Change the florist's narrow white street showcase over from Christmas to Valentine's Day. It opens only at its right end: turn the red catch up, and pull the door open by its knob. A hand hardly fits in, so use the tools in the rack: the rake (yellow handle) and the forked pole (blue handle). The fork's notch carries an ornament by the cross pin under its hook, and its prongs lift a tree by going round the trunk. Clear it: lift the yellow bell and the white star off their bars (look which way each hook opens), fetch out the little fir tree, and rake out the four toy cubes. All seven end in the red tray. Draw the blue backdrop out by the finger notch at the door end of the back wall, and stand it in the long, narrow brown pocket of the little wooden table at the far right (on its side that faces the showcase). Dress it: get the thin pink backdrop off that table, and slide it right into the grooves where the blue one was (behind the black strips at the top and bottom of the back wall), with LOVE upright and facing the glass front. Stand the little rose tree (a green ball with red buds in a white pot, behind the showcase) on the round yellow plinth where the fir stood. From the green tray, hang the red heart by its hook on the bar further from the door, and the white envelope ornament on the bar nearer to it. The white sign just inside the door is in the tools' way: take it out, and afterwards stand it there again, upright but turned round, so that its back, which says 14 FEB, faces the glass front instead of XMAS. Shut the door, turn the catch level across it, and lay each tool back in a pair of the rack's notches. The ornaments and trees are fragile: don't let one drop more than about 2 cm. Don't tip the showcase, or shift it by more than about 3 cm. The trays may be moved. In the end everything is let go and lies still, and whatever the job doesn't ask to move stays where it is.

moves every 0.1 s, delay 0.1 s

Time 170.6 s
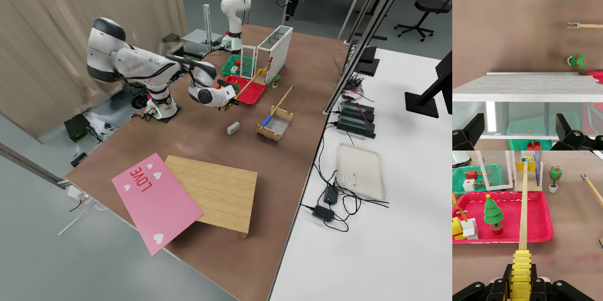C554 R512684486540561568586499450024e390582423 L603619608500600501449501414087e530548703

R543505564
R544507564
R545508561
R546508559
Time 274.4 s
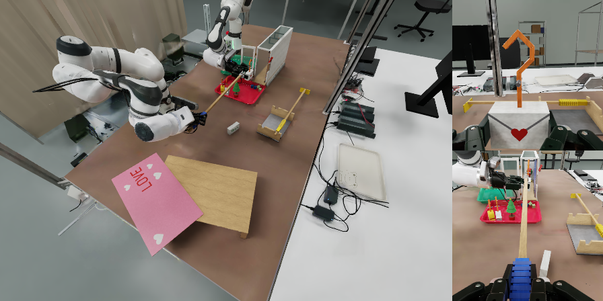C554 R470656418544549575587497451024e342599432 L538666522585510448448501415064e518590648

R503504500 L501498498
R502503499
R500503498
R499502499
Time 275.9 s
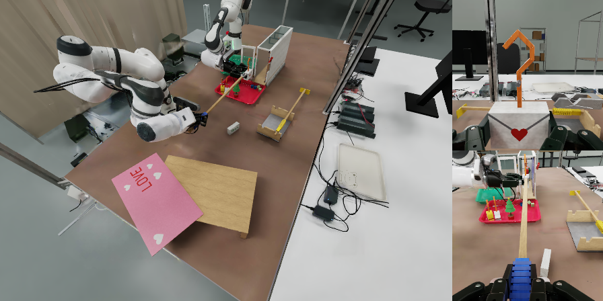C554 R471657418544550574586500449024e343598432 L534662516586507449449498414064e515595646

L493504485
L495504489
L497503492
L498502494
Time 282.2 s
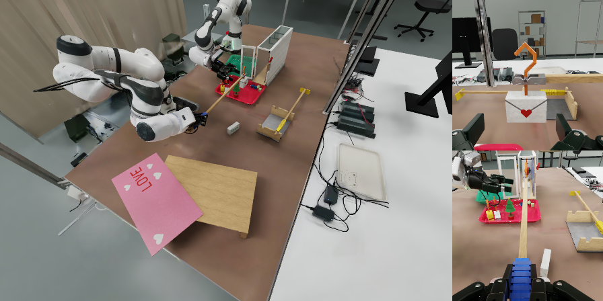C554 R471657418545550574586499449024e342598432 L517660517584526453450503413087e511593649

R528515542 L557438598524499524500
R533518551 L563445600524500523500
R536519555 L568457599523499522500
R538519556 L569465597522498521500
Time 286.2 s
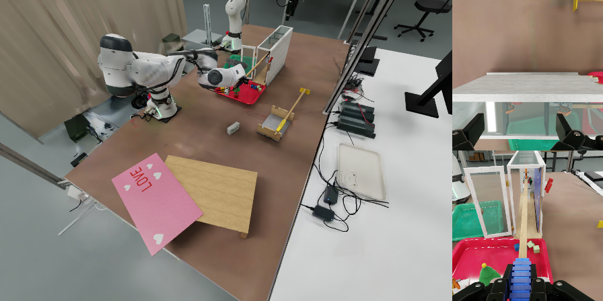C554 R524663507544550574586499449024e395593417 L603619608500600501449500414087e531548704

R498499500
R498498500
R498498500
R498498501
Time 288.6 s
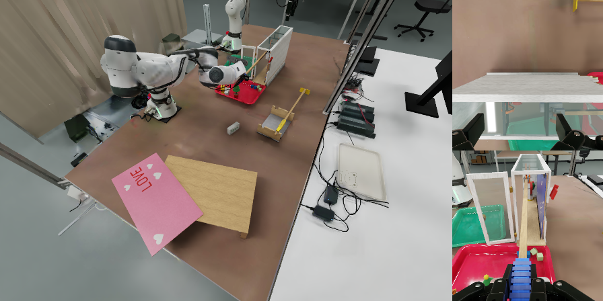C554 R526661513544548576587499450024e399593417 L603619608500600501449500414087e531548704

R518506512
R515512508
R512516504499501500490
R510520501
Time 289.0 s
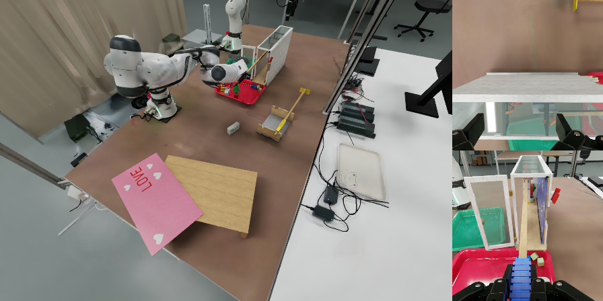C554 R528662517544548576587499450024e404594417 L603619608500600501449500414087e531548704

R509521499
R509521499499500498490
R509520500499499496490
R509515500499499498490
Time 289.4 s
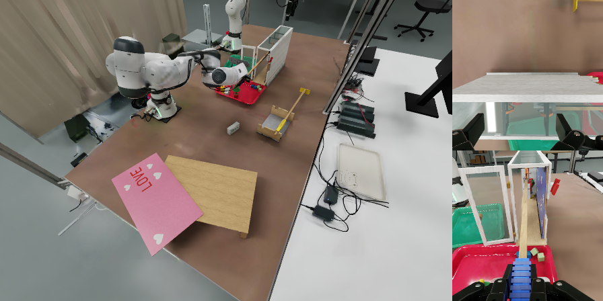C554 R528667517544549575586500450024e406595417 L603619608500600501449500414087e531548704

R509510501499500500490
R509507501
R508506501
R504505498
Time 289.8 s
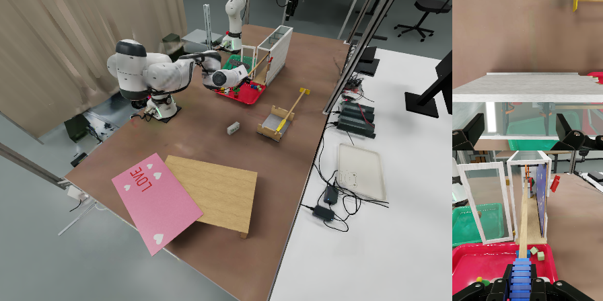C554 R528668517544548576586500450024e407597416 L603619608500600501449500414087e531548704

R501505494
R501505493
R500506491
R500506492
R500506494
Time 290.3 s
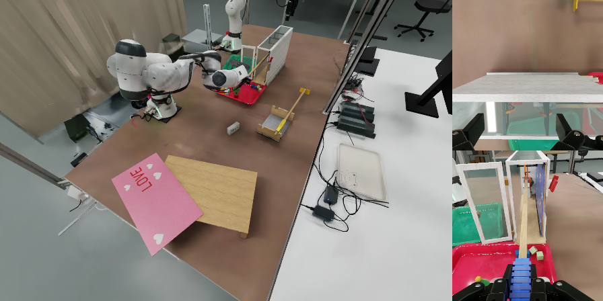C554 R529668516545548575586500449024e406597416 L603619608500600501449501414087e531548704

R499506496
R499506498
R499506498
R499505498
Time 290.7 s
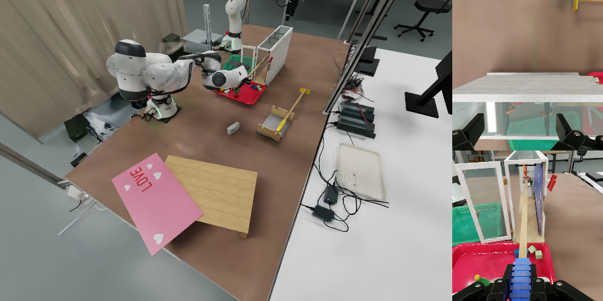C554 R529669515545548575586500449024e406597416 L603619608500600501449501414087e531548704

R500504499
R501502499
R501501499
hold
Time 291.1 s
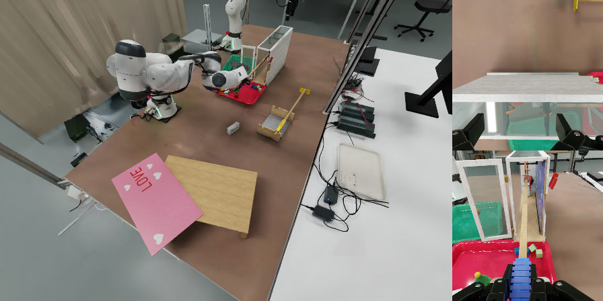C554 R528669515544549575586499450024e406597416 L603619608500600501449501414087e531548704

hold
hold
hold
hold
hold
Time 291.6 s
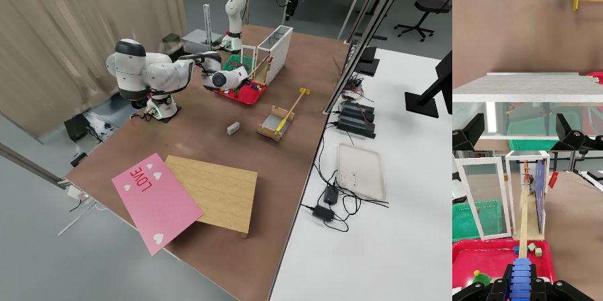C554 R528670514544550575586499450024e406596416 L603619608500600501449501414087e531548704

hold
R501499502
R501499502
hold
hold
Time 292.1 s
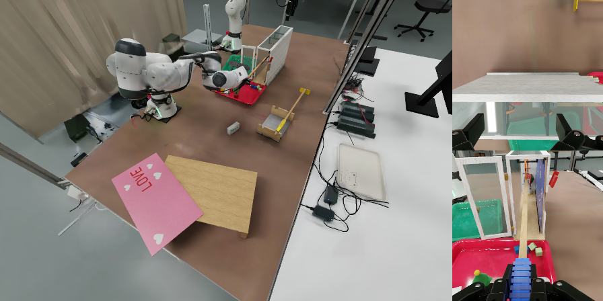C554 R528670515544550575587499450024e406596416 L603619608500600501449501414087e531548704

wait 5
R498500496
R495500492
R493500488
R490500485
R487500482
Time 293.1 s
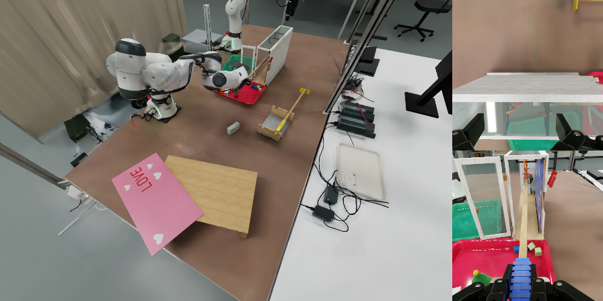C554 R529670514544550575586500449024e405596416 L603619608500600501449501414087e531548704

R485499481
R478498473
R472497467
R462498453
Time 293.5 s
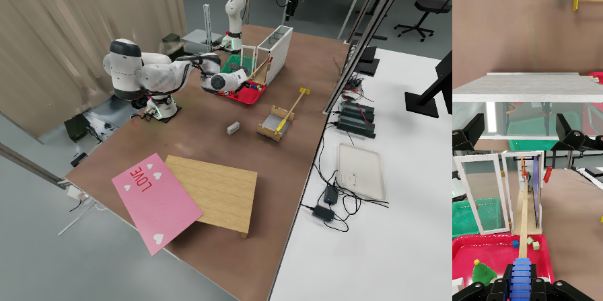C554 R526670507544550574586501449024e399596416 L603619608500600501449501414087e531548704

R454499443
R448500433501499497490
R444499429501499496490
R444497428502499495490
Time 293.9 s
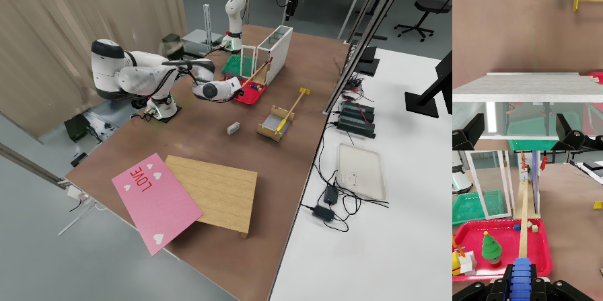C554 R514673485543553574586502449024e379596417 L603619608500600501449501414087e531548704

R445495430503499494490
R460495430503499494490
R474495427503499494490
R510498433503499495490
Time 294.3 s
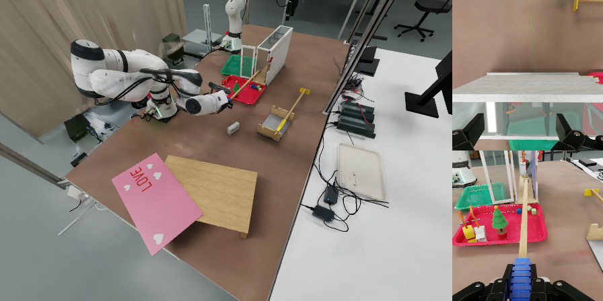C554 R500674464544552574585502448024e362598420 L603619608500600501449501414087e531548704

R540502439502499496490
R568506461502499496490
R587508481503498497490
R595510502503497498490
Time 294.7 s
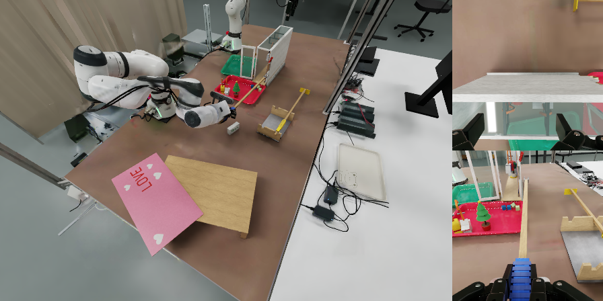C554 R510672445547551572584499446024e366602417 L603619608500600501449501414087e531548704

R598510512504499499490
R596511516504501500490
R593513515504502500490
R584523515504503500490
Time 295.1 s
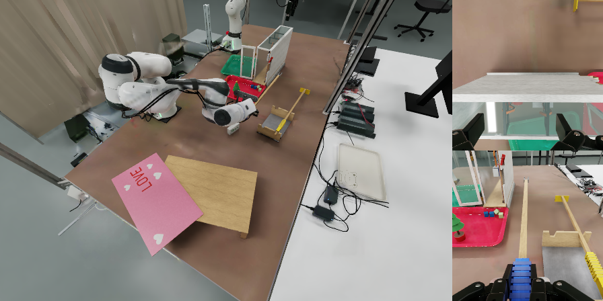C554 R542673452545551573586497449024e396608412 L603619608500600501449501414087e531548704

R576534516504503501490
R559549517505503501490
R545559518505503501490
R529559515505503501490
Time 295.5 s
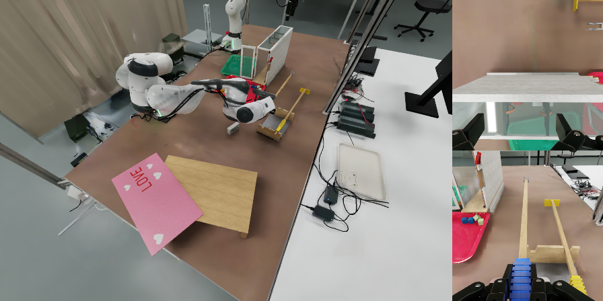C554 R560678458546550573586497449024e414613413 L603619608500600501449501414087e531548704

R519554511504502501490
R511544507503502500490
R507537503
R504530502
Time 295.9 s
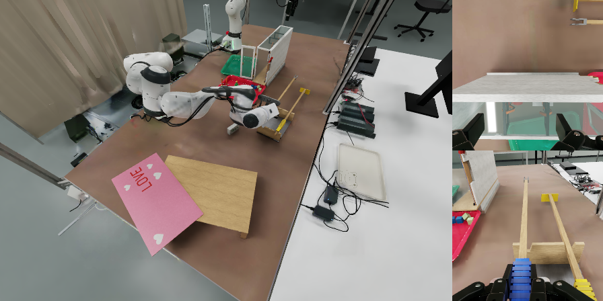C554 R567689463546548574585501447024e423621415 L603619608500600501449501414087e531548704

R502528502e507511502
R500525501e505509501
R499522501
R498520501
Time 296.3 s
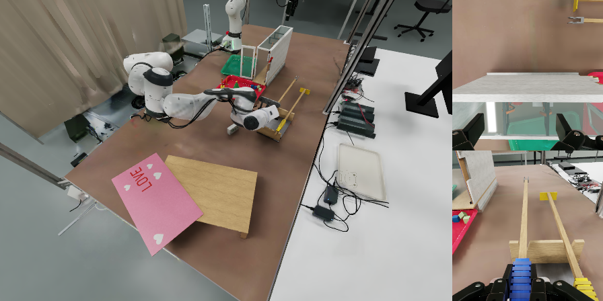C554 R568692464547548574585500447024e424622415 L603619608500600501449501414087e531548704

R497519500
R496519500
R497517500
R498511501
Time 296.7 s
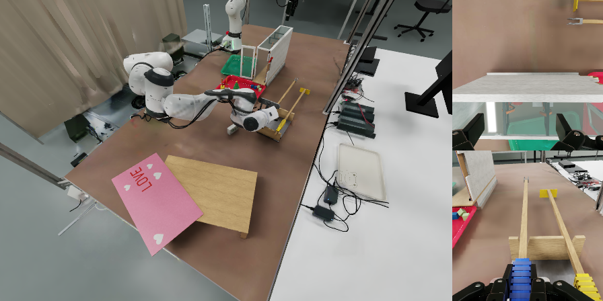C554 R568695463547549574584500446024e425623416 L603619608500600501449501414087e531548704

R500504502
R501500502
R501498501
R501497500
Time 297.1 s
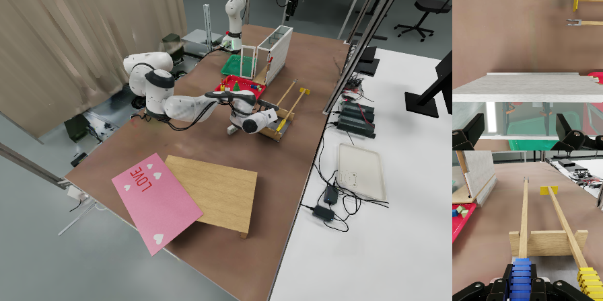C554 R567697464547548574584500446024e425624416 L603619608500600501449501414087e531548704

R500497500
R500497500
R500497500
R500498500
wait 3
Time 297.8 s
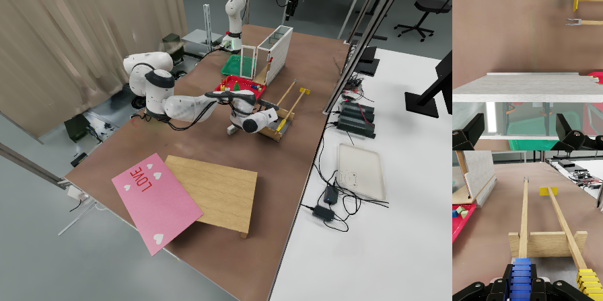C554 R568697464547548574584500446024e425625416 L603619608500600501449501414087e531548704

hold
R500507500
R500515500500499500490
R500522500
R500528500500498501490
R501524501e510507504
R501518501499499500490e509502504
R501510501
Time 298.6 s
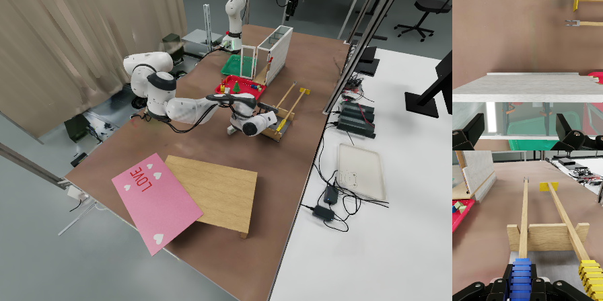C554 R568702464547547575584501446024e426627416 L603619608500600501449501414087e531548704

R500506500
R500506499498499501526
R500506498498499501526
R500506498498499501526
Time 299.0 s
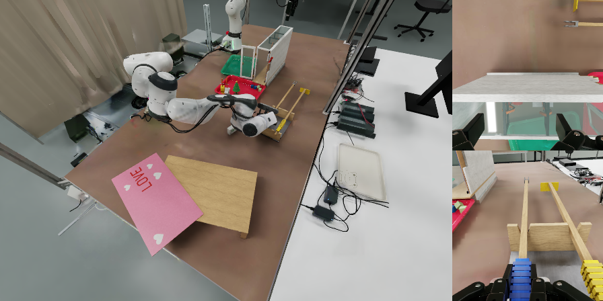C554 R568702464547547575585500447032e427627416 L603619608500600501449501414087e531548704

R498506499498499501518
R496506500499499502509
R495505500
R496502500
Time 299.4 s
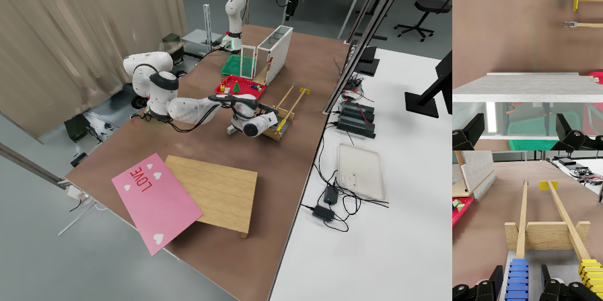C554 R569703464547548574585500447050e428627417 L603619608500600501449501414087e531548704

R497500500
R497499501
R498499501
R498500502
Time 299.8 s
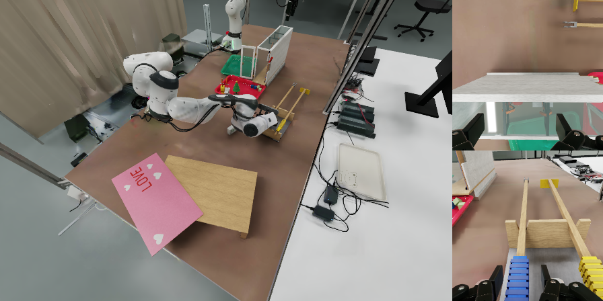C554 R568704464546548574585500447050e428626417 L603619608500600501449501414087e531548704

hold
R492484495501500501500
R485467489502501503500
R480449485502501502500
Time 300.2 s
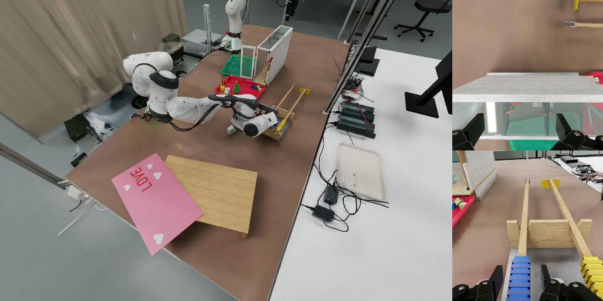C554 R568703463546548575585500448050e427625417 L603619608500600501449501414087e531548704

R477436485
R476427493501501501493
R477423502500500501493
R479428508499500501491
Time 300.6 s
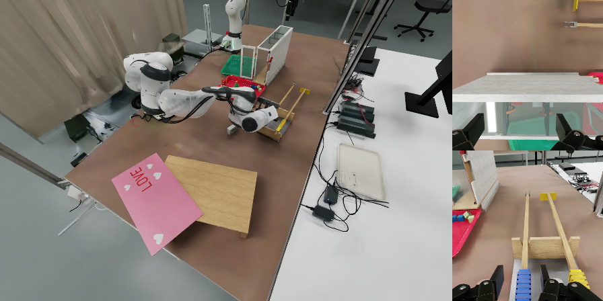C554 R564683459546548575585501447043e421614415 L603619608500600501449501414087e531548704

R481433510
R484446508499501500495
R486457505
R488469501
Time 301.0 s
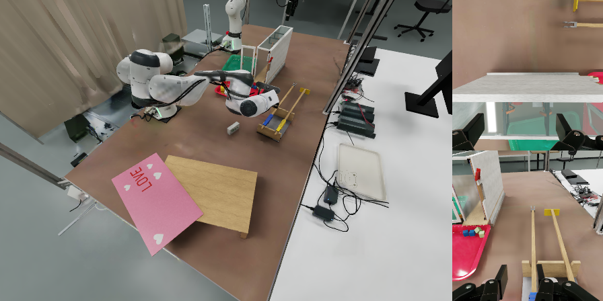C554 R561667462545549575586500448038e416605416 L603619608500600501449501414087e531548704

R490475499
R492480498
R493482497
R494485497
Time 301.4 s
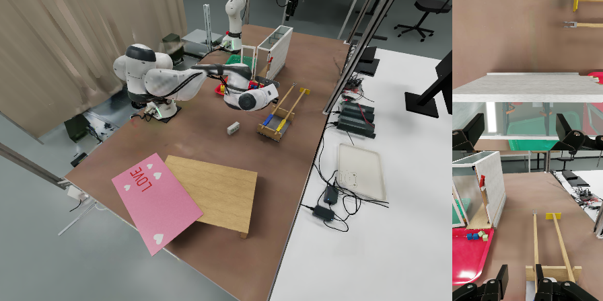C554 R559662463545549574586500448037e414601416 L603619608500600501449501414087e531548704

R495486496
R495488496
R496488495
R496488495
R496488495
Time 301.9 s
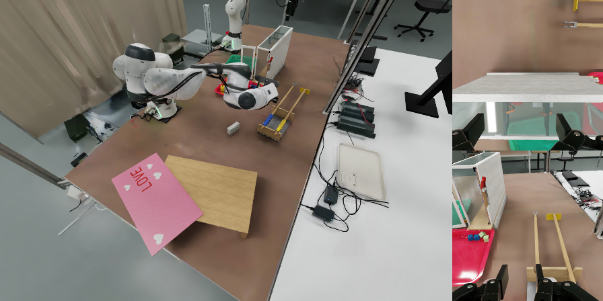C554 R559661463545549574585500448037e413600416 L603619608500600501449501414087e531548704

R496490496
R497494497
R498498499
hold
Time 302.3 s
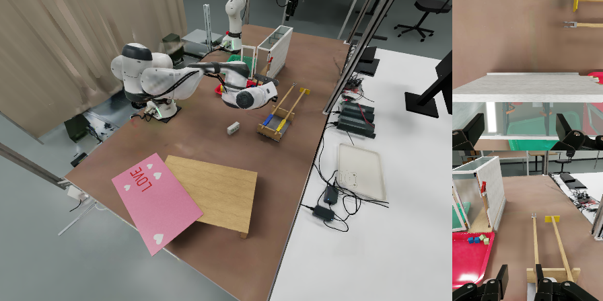C554 R558658462546548574585500447037e411600416 L603619608500600501449501414087e531548704

R502501501
R502501501
R503501500
R503501500
R503501500
R503501500
R503501500
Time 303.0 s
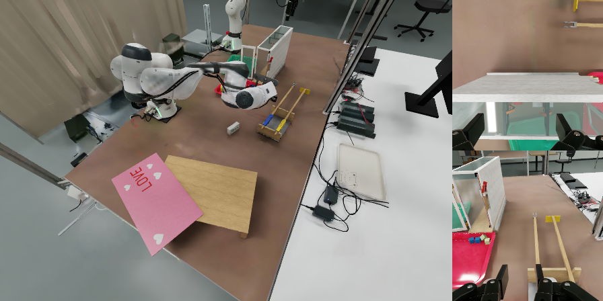C554 R557658462546548574585500447037e410600416 L603619608500600501449501414087e531548704

R503501500
R504501503e504501500
R506503512501499500500e509499502
R509507525503498501500e517496506
